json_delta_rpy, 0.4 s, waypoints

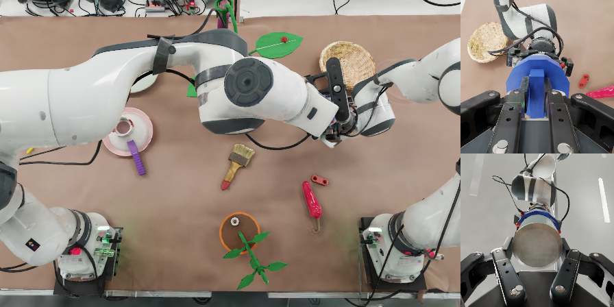R 278 -232 376, -27 56 78, -94 1 -33, 65. L 255 -190 443, 31 -56 -77, -95 -16 -27, 15. Camera -84 17 1053, 35 1 -94, 0 -100 -1

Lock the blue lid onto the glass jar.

{"right": {"rotation": {"roll": 0.1, "pitch": -0.3, "yaw": -0.3}, "grip": 0.29}, "left": {"position": {"x": 1.0, "y": -4.7, "z": -4.9}, "rotation": {"roll": 2.1, "pitch": -1.7, "yaw": -4.5}, "grip": 0.01}}
